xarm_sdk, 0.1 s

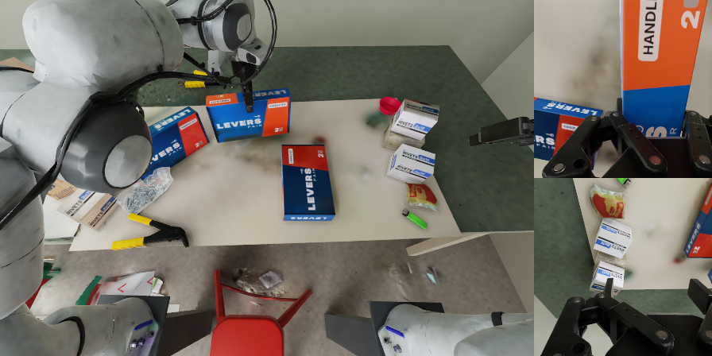R 346 -434 374, 45 -1 -89, -1 100 -1, 88. L 667 79 173, -12 -3 -99, 98 16 -12, 57. Camera 71 0 702, 50 1 -87, 2 -100 -1
right.set_servo_cartesian([345.9, -433.7, 374.1, -179.1, 26.7, -179.0])
right.set_gripper_position(847)
left.set_servo_cartesian([667.2, 78.6, 172.9, -173.1, 0.8, 99.6])
left.set_gripper_position(545)

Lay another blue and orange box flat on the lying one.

right.set_servo_cartesian([345.9, -433.7, 374.1, -179.2, 26.7, -179.0])
right.set_gripper_position(846)
left.set_servo_cartesian([633.0, 42.4, 227.2, -170.1, 0.2, 106.2])
left.set_gripper_position(162)
